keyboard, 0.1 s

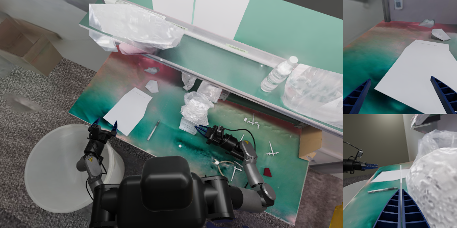R 147 1056 304, -88 -8 47, 45 18 87, 2. L -390 1097 351, 19 28 94, 98 -3 -19, 102. Camera 1172, 0 94 34, 100 0 0

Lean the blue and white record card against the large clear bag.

R> x2
